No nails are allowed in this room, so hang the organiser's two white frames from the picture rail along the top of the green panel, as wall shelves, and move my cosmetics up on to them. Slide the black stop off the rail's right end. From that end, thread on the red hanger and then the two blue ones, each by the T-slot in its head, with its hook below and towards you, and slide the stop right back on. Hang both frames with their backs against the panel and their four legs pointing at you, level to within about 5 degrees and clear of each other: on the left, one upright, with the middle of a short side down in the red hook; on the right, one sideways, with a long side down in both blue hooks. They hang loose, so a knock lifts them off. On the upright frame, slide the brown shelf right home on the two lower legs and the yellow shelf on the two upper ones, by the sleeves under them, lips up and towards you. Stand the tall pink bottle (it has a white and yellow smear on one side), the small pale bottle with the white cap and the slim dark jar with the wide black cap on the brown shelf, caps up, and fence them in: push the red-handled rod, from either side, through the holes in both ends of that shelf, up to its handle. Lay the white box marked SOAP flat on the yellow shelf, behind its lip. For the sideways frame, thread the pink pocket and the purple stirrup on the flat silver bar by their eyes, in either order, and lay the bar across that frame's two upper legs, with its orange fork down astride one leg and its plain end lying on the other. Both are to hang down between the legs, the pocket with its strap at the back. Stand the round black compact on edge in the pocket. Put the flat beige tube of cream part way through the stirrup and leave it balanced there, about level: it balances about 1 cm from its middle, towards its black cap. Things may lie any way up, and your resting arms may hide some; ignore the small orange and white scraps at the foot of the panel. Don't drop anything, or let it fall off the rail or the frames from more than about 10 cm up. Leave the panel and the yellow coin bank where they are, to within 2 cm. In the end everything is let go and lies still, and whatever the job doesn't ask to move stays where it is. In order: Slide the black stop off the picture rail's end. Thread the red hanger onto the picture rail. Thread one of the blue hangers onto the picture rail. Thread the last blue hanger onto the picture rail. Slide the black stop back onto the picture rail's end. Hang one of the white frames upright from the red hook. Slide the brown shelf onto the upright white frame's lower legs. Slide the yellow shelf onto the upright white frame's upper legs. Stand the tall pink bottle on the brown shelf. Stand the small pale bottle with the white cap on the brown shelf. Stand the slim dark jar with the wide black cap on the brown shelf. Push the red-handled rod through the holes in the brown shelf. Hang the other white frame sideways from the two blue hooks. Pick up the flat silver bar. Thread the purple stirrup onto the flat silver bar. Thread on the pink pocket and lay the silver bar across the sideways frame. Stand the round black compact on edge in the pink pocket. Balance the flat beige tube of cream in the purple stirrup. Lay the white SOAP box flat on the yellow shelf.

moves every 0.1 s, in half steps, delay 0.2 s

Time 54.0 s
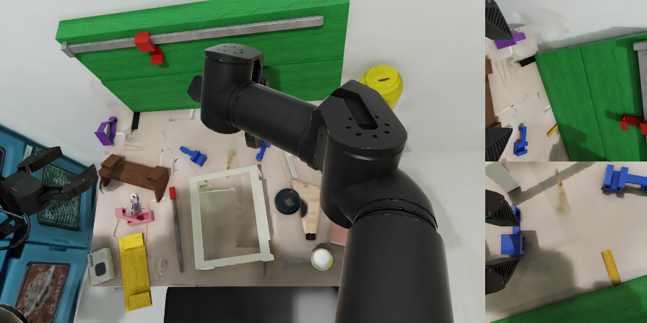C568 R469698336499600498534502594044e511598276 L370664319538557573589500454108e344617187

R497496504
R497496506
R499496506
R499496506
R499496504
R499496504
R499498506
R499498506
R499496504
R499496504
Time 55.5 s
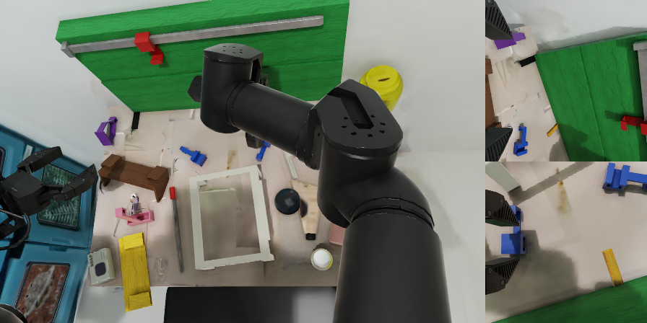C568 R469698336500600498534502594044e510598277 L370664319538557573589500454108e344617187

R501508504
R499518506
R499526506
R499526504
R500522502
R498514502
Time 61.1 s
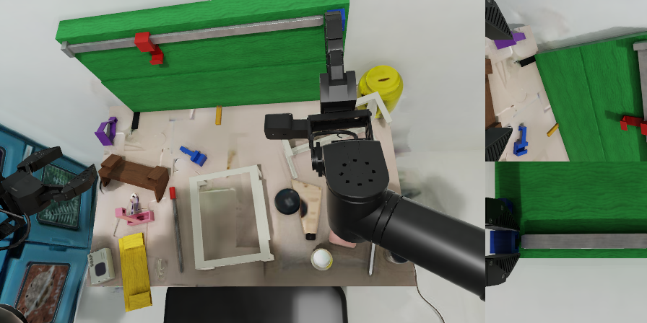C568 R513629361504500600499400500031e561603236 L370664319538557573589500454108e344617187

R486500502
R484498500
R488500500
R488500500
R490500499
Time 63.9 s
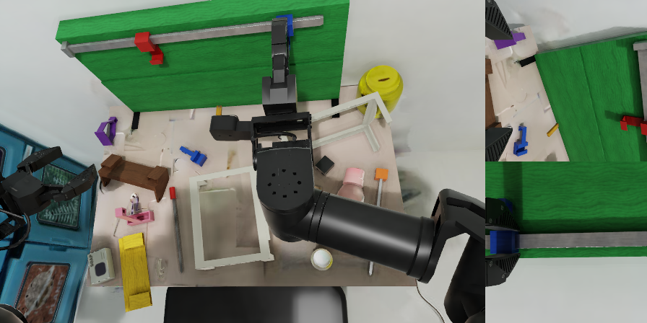C568 R488629361504502600501400502031e545612247 L370664319538557573589500454108e344617187

R428500502e436524517
R446500501e450522505
R466502501
R486502502
hold
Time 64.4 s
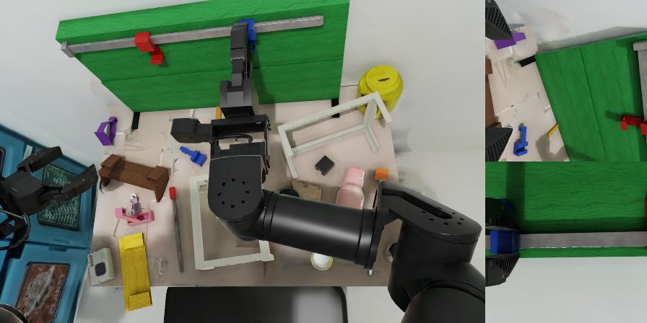C568 R470629362503502600501400502031e531617252 L370664319538557573589500454108e344617187

hold
R504500499
R504500499
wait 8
R502500500500500500517 L516502502504510499488
R500500500500500500517 L533502504506520499488
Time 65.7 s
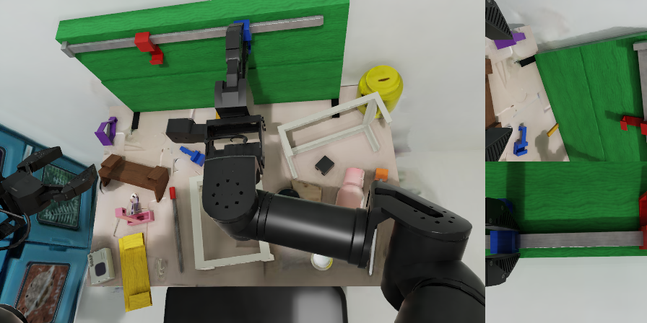C568 R469629362503502600501400502031e530618252 L370664319538557573589500454108e344617188

R499500492500500500513 L561514506506538501482
R500500484500500500505 L584520511509554505488
R508508467497500506500 L590532512506560511487
R518516455491502511500e518522451 L588540512504562516491
R545530447483504526500e534530421 L585544515503564520489
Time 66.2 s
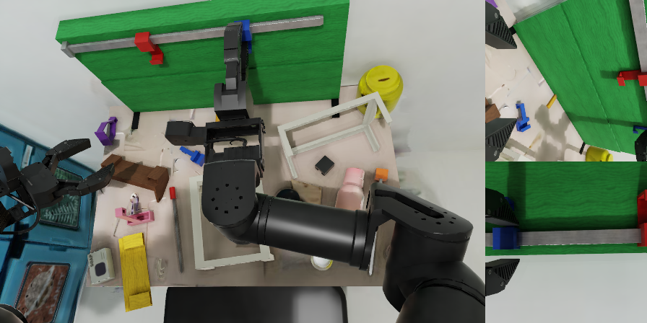C568 R469628359503502600502400502047e531618250 L385666320558554561570505428089e339617198

R567546443477504541500 L579548516501562524492
R590554437473506552500 L573546518502560528490
R598556432470508559500 L569546517500558530493
R606554431470510559500 L563544518501556534490
R608552431470510559500 L561544518501556536493
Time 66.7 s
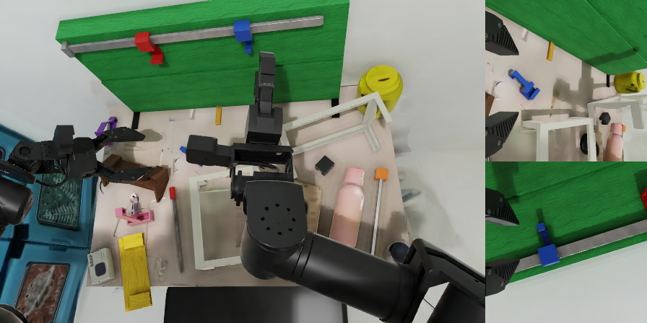C568 R483637346501521598535408519047e541622229 L405679322570568523517515403075e338617228

R612554430469510557500 L555544517499552538491
R614554430469510557500 L551544515500550542494
R616556430469510557500 L542542514500546544494
R616556432469510555500 L538538515500542542500
R614558434470510550500 L524528511498530533500
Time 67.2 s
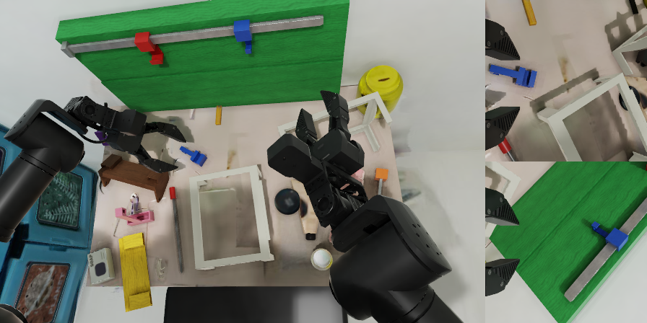C568 R508652327484547587581455539047e552615194 L420693325540591492460509409063e355617257

R611552439472512550500 L513518508499518522500
R587538454479510537500 L501510506500508512500
R562524469487508522500
R528510486493504511500 L494500501
R516506496
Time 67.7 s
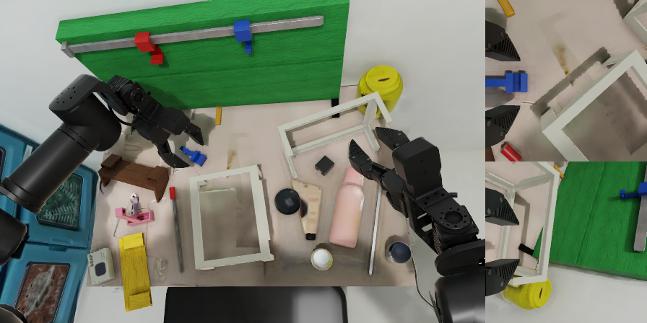C568 R528663313468555577592498539047e551609178 L424697326522596486446500416061e368614267

R504502499
hold
hold
hold
hold
L502504500
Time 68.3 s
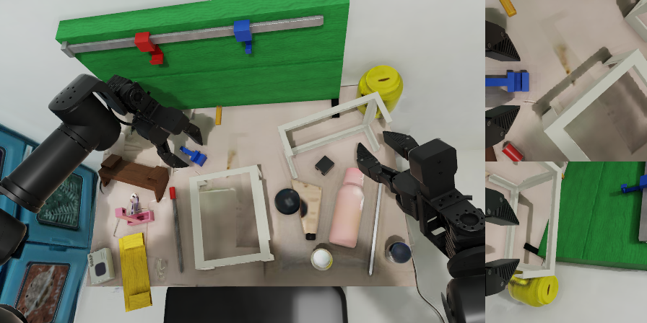C568 R530663313469556577592499538047e550608177 L423697326522597486446500416061e368614268

L504510499
L506520499
L506526499
L506526499
L506522499
L504514499
L502508500
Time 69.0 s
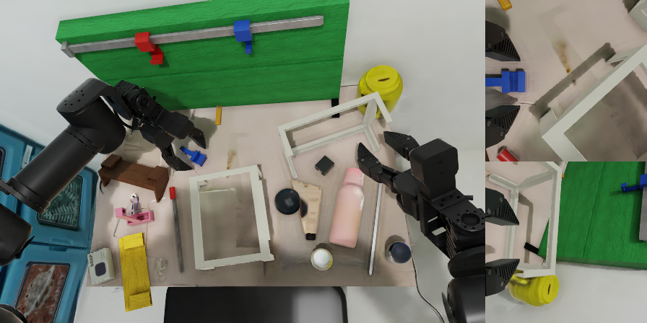C568 R530664313469556577592500538047e550608177 L424703325522597486446500416061e370615268

L502504502500500500482
L504504501500500500482
L504502501502500500460
L504502501502500500460
L502502500500498500462
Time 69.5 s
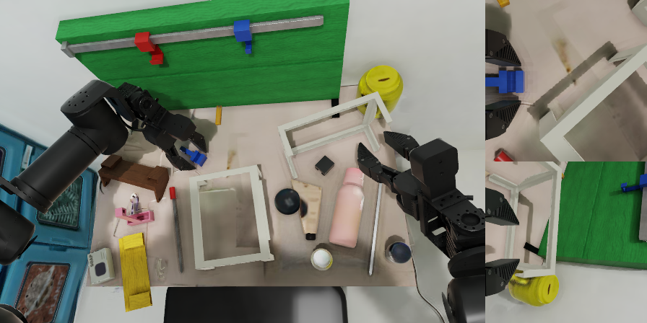C568 R530664313469556577592500538047e550608177 L425704325521597486445500416038e371615268

L500504500500498500471
L500504498500500500471
L500502498500500500471
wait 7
R484494498501494504500 L500492500
R467488496501490508500 L500480500
R437476494502482516495 L502454498495496491490
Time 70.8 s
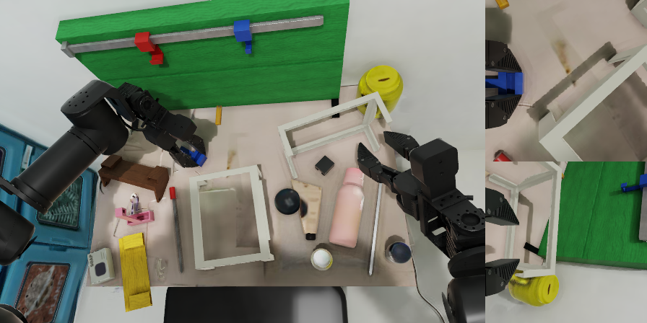C568 R529663313467556577592500539047e551608178 L425704325521597487446500416030e370615268

R406466490501472522495 L508434497492492483490
R390460491501468526493 L508418497484482472490
R384458491503466526500 L517404492479478461490
R384458489504466528495 L511398492476474455490
R384460489502466528500 L513392488471472451490
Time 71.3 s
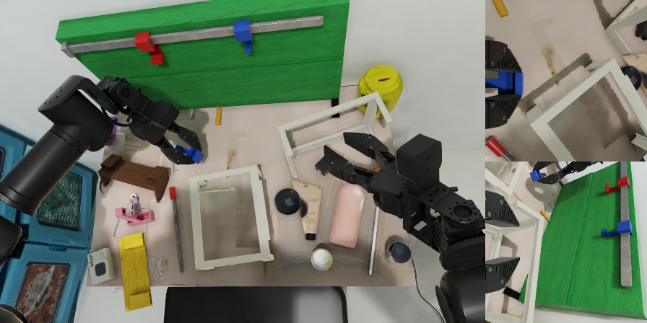C568 R508656310442546567580516558041e551609181 L427690323538590479453499412030e364615265

R384460491502466528495 L512390486469474452490
R384458491502466528500 L515390488472474453490
R384458489502466528494 L517390488472476453490
R382456490504466528500 L516390484471476451490
R386458491504468528500 L516394484469478450490e474512459
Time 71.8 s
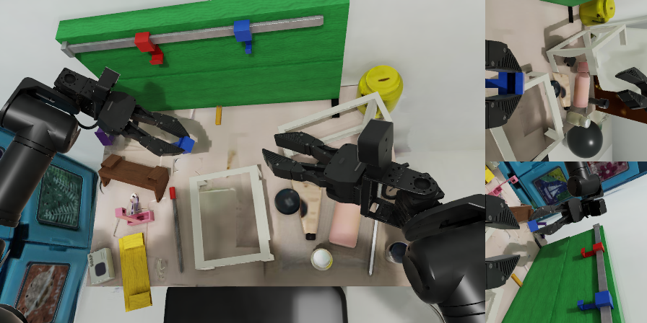C568 R478645307415526545552532579035e550616192 L431662319577557473474489404030e356617258

R392460492501468526500 L516398484469478450490e478514457
R409472498501476520500 L514410484471480451490
R422480502502484514500 L516414482473482449490
R446490501501492506500 L514428486473484451490
R464496503 L512440486475484453490
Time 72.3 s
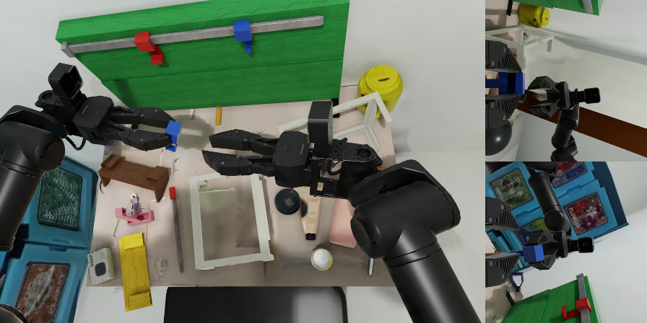C568 R451636305402505521522539589032e543624207 L436636314598508481484471406030e353622246

R484502502 L507460491483488464490
R494502499 L503476494491494477490
L500484500496496488490
L498492502
L498492502
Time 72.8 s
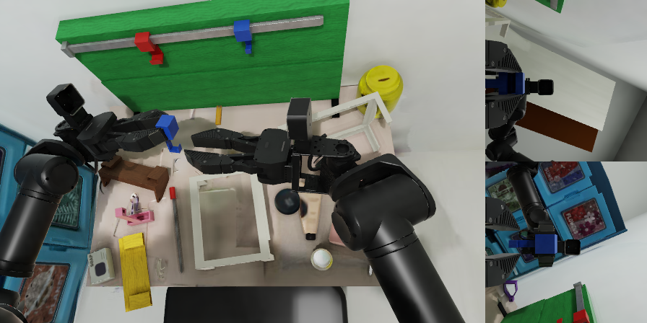C568 R445635305402503519519539590032e540626210 L439625311597476492482460410030e358629236

L498492502
L498494502
L499494504
L499494504
L500494502
L500492502
L498492502
L498494502
L498494502
L498494502
R494502501 L498494502
R488502502 L498494502
R473502506498498502500 L500494502
R463504509 L500496502
R463502509
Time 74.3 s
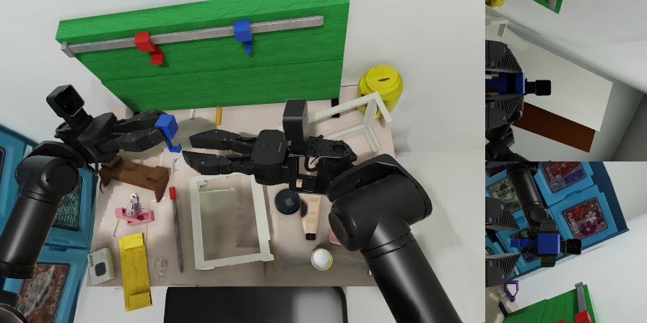C568 R443635305402504519519539590032e539626211 L439624311596475492482460410030e358629236

R467498507
R478498505
R488498504
R495500505500500500493
R496500503500500500493
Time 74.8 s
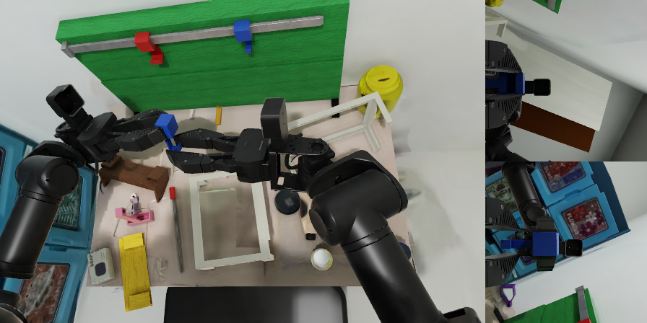C568 R436636306402503518518540590032e534628213 L439624312596474492482461410030e359629236

R498500502500500500470
R498500502500500500473
R498500502500500500483
R498498500500500502489
R498498500500500502489
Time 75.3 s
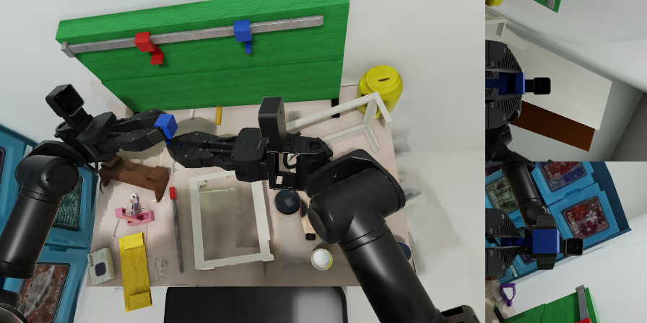C568 R435636307402504518518540590012e534629214 L438624311596474492482461410030e359629236

R500498498500500500489
hold
hold
hold
hold
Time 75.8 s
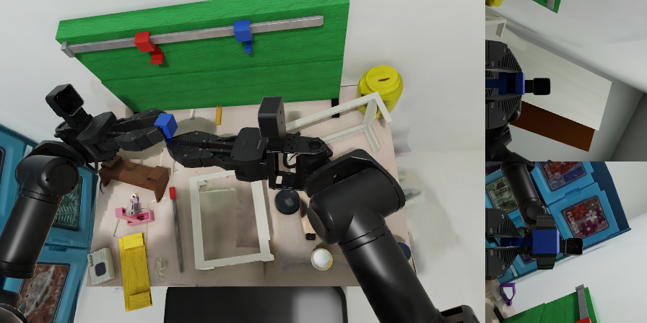C568 R435636307402504519519540590012e534629214 L438624312596474492482461410030e359629236

R500500498 L500500500500500500514
L500502500500500500512
L492504501500500500510
L484506500
L466510501500500502500
L450514503501498504500
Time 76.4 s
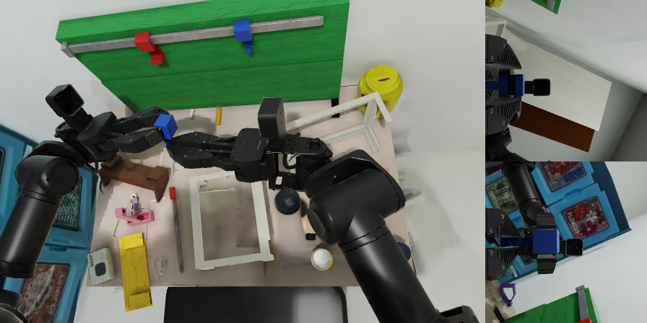C568 R435636307402504518518540590012e534629214 L438624312596474492482461410040e358629235

R515492510502510498490 L436526505500486512500
R529486518503518496490 L428538506499478520500
R565478530509536493490 L414550504498466533500
R592474540511550488490 L408556504498458543500
R614478539510554487490 L403560499498456545500
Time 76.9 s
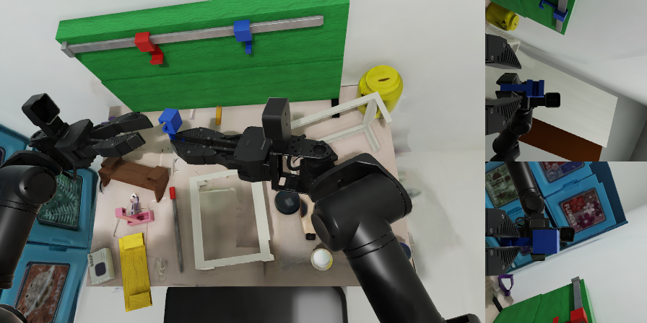C568 R440634310404505529529537588012e535628209 L423631314599486505499459409040e350626229

R622482538513556488490 L403560497498456545500
R626494539513554488490e475490421 L401562497498456545500
R624502540511552488490 L401560497498458545500
R624506552511552488490 L403560497496456545500
R620512554509550489490 L403560497496456545500
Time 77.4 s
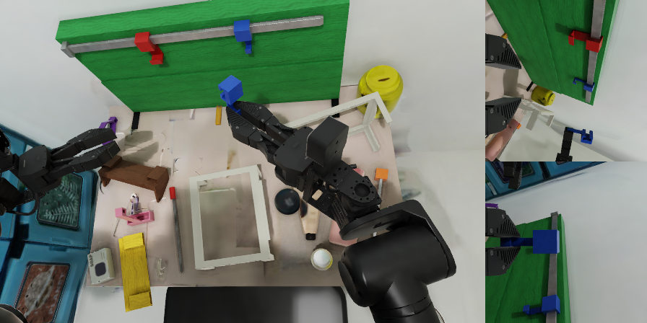C568 R470629321430509571571522567012e534625190 L398647318585526546553470421040e337617205

R613522563509548491490 L411556496496458543500
R609526572511548490490 L415552497497460539500
R596530586511548490490e485522552 L441536496498474529500
R583532594509546491490e492524574 L463526495496484519500
R561536597509538489490 L483510496499492508500e511504488
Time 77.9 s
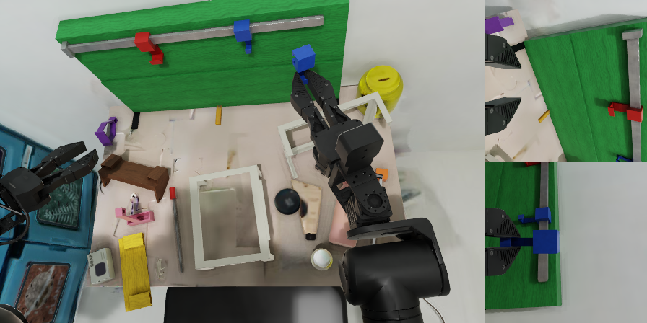C568 R500634338470506595595509529012e524628189 L373661319545553572586496449040e337612190

R550532600509536491490 L499504494e509506493
R533526578507528495490 L503502496
R518514556506518497490e509502567
R508508529502508500490e525496537 L502502498
R498500512 L502502498
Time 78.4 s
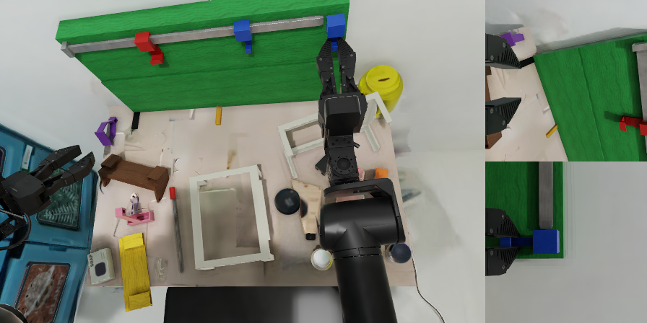C568 R515642359502500600600500498012e518633207 L370664319537556574589501454040e338612188

hold
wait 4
R498500500
R494500501498500500490
R490500501e525494507
R488496502498502500490e532492510
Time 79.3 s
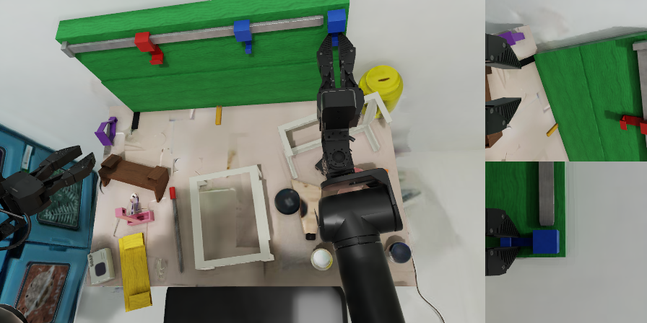C568 R515643362504501600600500496012e521633212 L370664319538556574589500454040e338612188

R484496502
R482498502
R488500502
R490500501e517494508
R492500499e523494509
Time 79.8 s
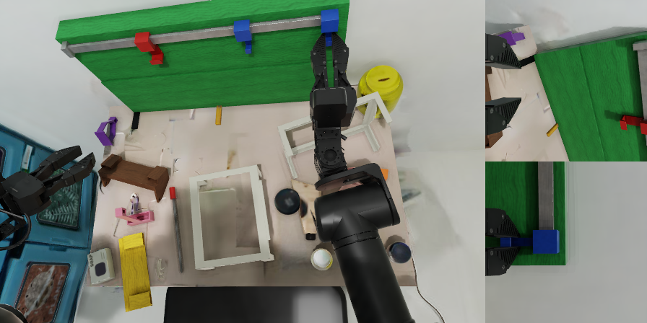C568 R512643362504501600600500496012e524632213 L370664319538556574589500454040e338612188

R490500499
R494500501
hold
hold
hold
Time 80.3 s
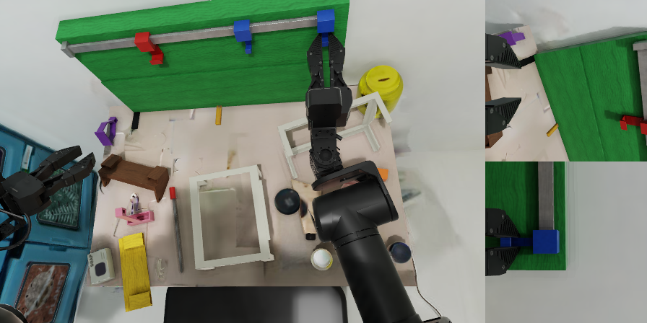C568 R510643362505501600600500495012e526631214 L370664319538556574589500454040e338612188

R494500501500500500508
R490500499
R480500501
R470500500
R466500501e504498512
R472500500e510496513
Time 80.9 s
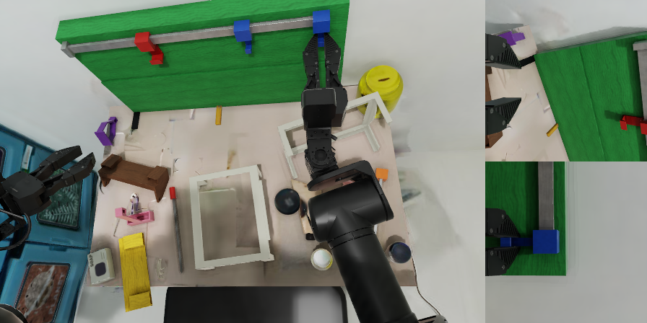C568 R507643362505501600600500495012e525632215 L370664319538556574589500454040e338612188

R476498501
R482500500
R486502500
R486502500
R486500500e508496511
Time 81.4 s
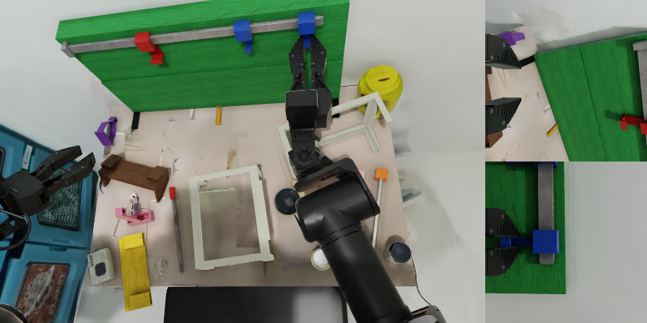C568 R501642362504501600600500496012e525632217 L370664319538556574589500454040e338612188

R486500502e512496513
R488500502
R494500501
hold
hold
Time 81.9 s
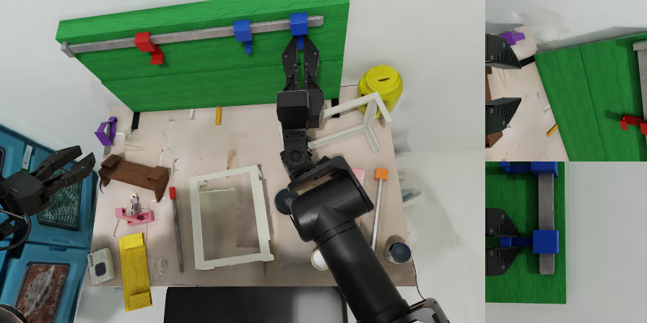C568 R498643362504501600600500496012e526631218 L370664319538556574589500454040e338612188

hold
R500500500500500500517
R500500500500500500517
R499500492500500500513
R500500484500500500505
R499502466
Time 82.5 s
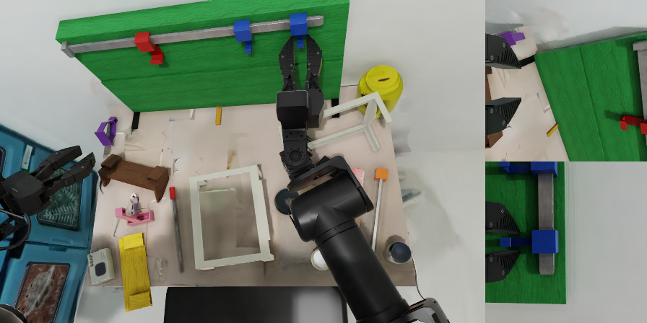C568 R498642362504501600600500496027e527631217 L370664319538556574589500454040e338612188

R500502452498498498500e529492462
R501510433487490494509e557480444
R503516421477484491509
R511526406466476486514
R516536397457468484510
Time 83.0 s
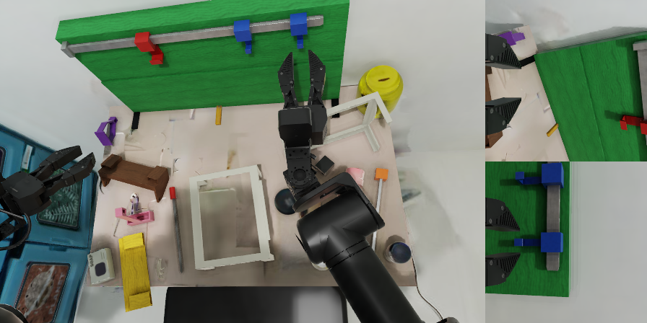C568 R498643351500508600600498500032e535628210 L370664319538556574589500454040e338612188

R527552402453466480514
R530566409453464480510
R534582421453464480513e574422498
R537594430451464478509e553438519
R535602443453468480511
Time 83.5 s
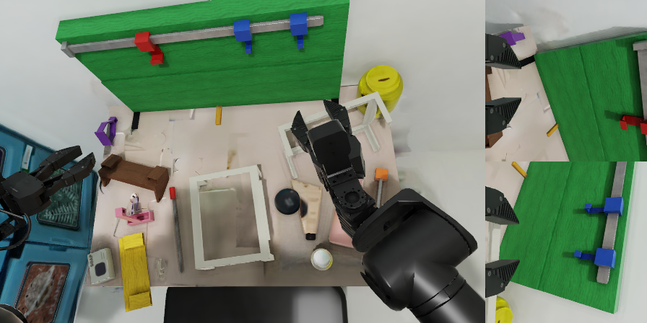C568 R503658327476548584594490532051e560609201 L370664319538556574589500454040e338612188

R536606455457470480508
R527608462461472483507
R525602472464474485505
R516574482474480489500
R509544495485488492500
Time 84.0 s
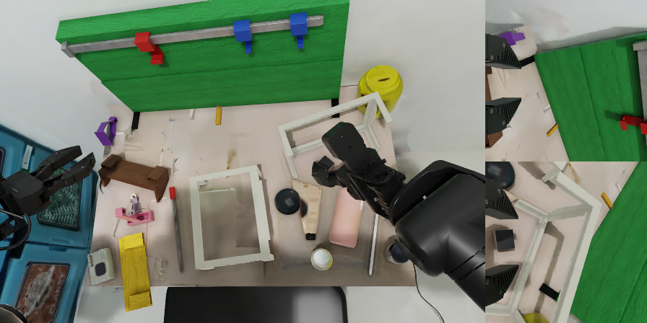C568 R510686313467581548579496561064e568601210 L370664319538556574589500454040e338612188

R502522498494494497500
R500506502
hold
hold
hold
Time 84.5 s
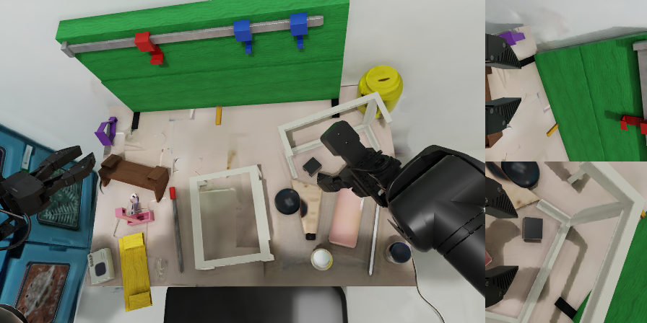C568 R511695311467586538574499568066e566603217 L370664319538556574589500454040e338612188

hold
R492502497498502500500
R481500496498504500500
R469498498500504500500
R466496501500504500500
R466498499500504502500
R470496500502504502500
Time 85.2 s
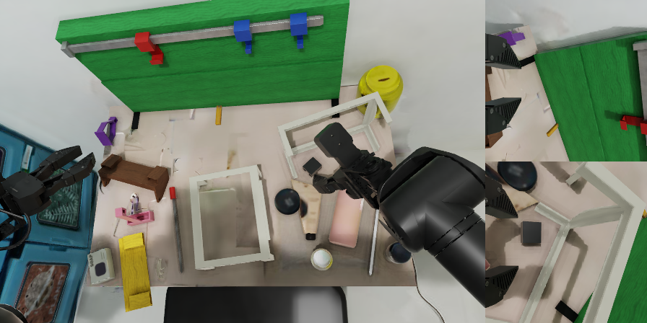C568 R508695310469587538575499566066e564605217 L370664319538556574589500454040e338612188

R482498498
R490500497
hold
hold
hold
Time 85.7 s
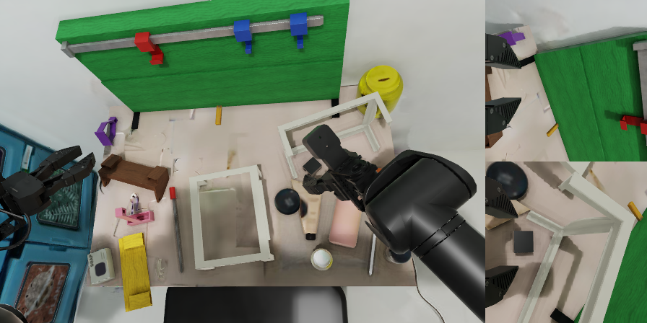C568 R504695310469587539577499564066e562608217 L370664319538556574589500454040e338612188

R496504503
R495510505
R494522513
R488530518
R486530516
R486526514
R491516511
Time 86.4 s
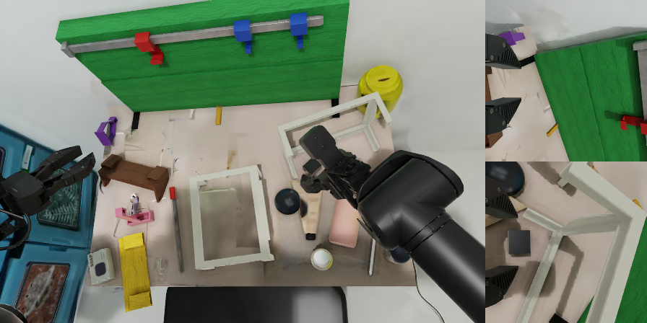C568 R502700312469587539577499564066e559611219 L370664319538556574589500454040e338612188

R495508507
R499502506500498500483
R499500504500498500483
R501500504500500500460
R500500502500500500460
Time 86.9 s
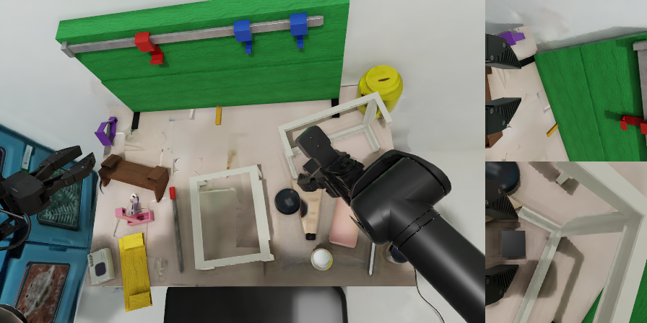C568 R500704314469587538576499565054e557613221 L370664319538556574589500454040e338612188

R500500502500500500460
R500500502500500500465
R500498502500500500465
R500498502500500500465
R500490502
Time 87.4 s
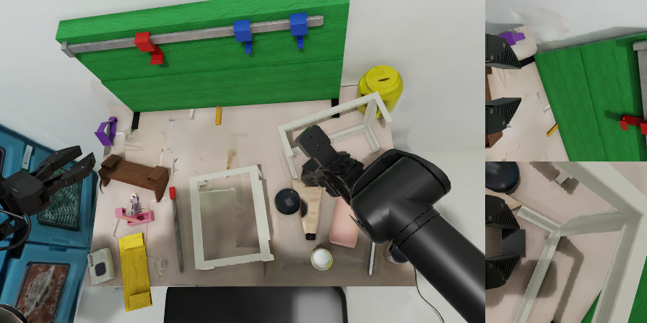C568 R500704314469587538576499565036e557613221 L370664319538556574589500454040e338612188

R500480500
R503470504500514500490
R506466503500526500490
R504476499500540502490
R508488501500554502490
R505496495501560504490
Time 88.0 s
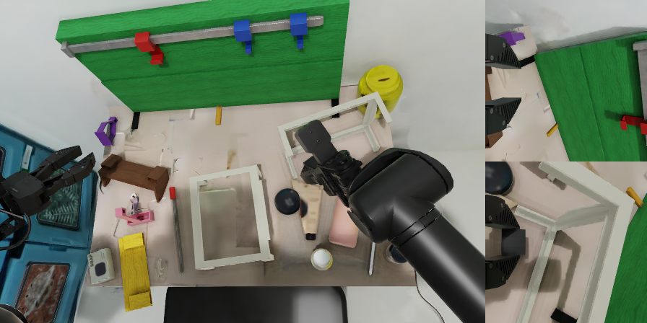C568 R502698314475587542585498553036e554615218 L370664319538556574589500454040e338612188

R508498497501562504490
R505508495499554504490e390554460
R502516498499544504490e403538473
R502526498500528502490
R502530498500514502490
